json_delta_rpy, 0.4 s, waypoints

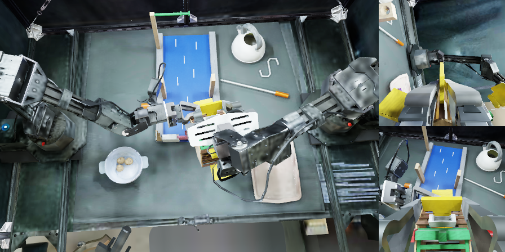R -59 -36 325, 68 13 -72, 17 -98 -2, 53. L -19 -24 208, 20 -98 0, -13 -3 99, 6. Camera -316 27 970, 32 -1 -95, -6 -100 -1

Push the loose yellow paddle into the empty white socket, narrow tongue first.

{"right": {"position": {"x": -3.2, "y": 0.3, "z": -10.5}, "rotation": {"roll": 0.6, "pitch": 1.0, "yaw": 1.1}, "grip": 0.65}, "left": {"position": {"x": -0.1, "y": -0.1, "z": -0.2}, "rotation": {"roll": 0.1, "pitch": 0.0, "yaw": 0.0}, "grip": 0.00}}
